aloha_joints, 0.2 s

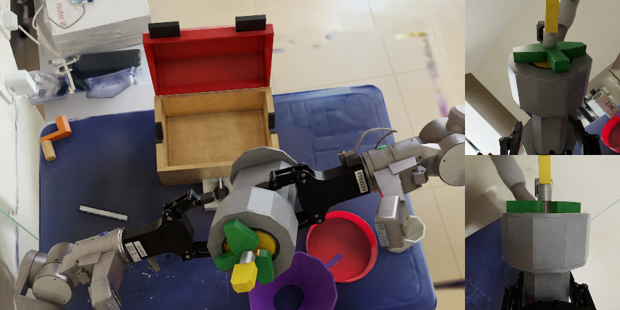R joints 87 63 -113 -96 31 -52 32, 350 -71 252, -11 96 -26, 69 26 68, 54. L joints -3 26 21 -90 -13 -53 -51, 345 10 234, 9 -96 26, -69 -25 -68, 69. Camera 153 12 988, 36 -5 -93, -14 -99 0
[-0.049, 0.459, 0.374, -1.572, -0.218, -0.926, -0.898, 0.99, 1.518, 1.097, -1.967, -1.678, 0.545, -0.910, 0.559, 0.77]

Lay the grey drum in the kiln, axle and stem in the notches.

[-0.049, 0.459, 0.374, -1.572, -0.218, -0.926, -0.898, 1.00, 1.586, 1.113, -1.962, -1.720, 0.623, -0.811, 0.626, 0.54]
